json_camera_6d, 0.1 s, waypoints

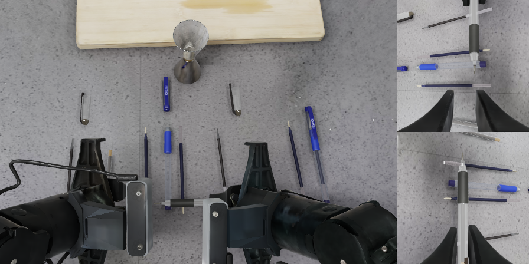R 28 90 653, -53 -4 85, -1 -100 -5, 10. L -84 83 635, 43 -7 90, -1 100 8, 18. Camera 718, 6 -30 -95
{"right": {"position": [0.028, 0.090, 0.653], "rotation": [-0.851, 0.031, -0.524, -0.008, -0.999, -0.047], "gripper": 0.010}, "left": {"position": [-0.084, 0.083, 0.635], "rotation": [0.902, 0.040, -0.430, -0.006, 0.997, 0.080], "gripper": 0.018}}

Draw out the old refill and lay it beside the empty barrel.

{"right": {"position": [0.028, 0.091, 0.652], "rotation": [-0.851, 0.043, -0.523, -0.015, -0.998, -0.058], "gripper": 0.000}, "left": {"position": [-0.081, 0.089, 0.645], "rotation": [0.906, 0.025, -0.424, -0.009, 0.999, 0.040], "gripper": 0.019}}
